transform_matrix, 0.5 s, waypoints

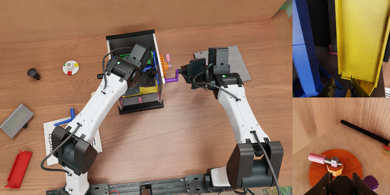R 421 -183 193, 55 46 -70, -77 -5 -64, 18. L 393 36 182, 31 7 -95, -95 -5 -31, 19. Camera 54 -9 947, 34 -2 -94, -9 -100 -1
right matrix: 0.322 -0.771 0.549 0.421 -0.889 -0.046 0.456 -0.183 -0.326 -0.635 -0.700 0.193; gripper: 0.018
left matrix: 0.071 -0.949 0.307 0.393 -0.996 -0.052 0.070 0.036 -0.050 -0.310 -0.949 0.182; gripper: 0.019

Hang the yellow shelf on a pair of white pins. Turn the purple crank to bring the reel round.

right matrix: 0.330 -0.762 0.558 0.422 -0.886 -0.046 0.462 -0.182 -0.326 -0.646 -0.690 0.195; gripper: 0.013
left matrix: 0.009 -0.910 0.415 0.365 -0.998 -0.037 -0.060 0.036 0.070 -0.414 -0.908 0.269; gripper: 0.020
